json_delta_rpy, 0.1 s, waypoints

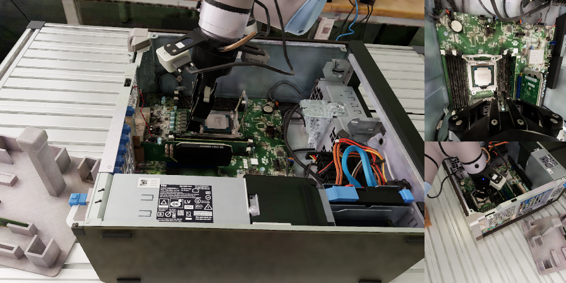R 364 -97 59, 22 -21 -95, 97 0 23, 15. Camera 810 -105 492, -67 7 -73, 2 100 8

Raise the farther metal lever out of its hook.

{"arm": {"position": {"x": -0.6, "y": 0.7, "z": -3.1}, "rotation": {"roll": 0.1, "pitch": 0.0, "yaw": 0.1}, "grip": 0.16}}
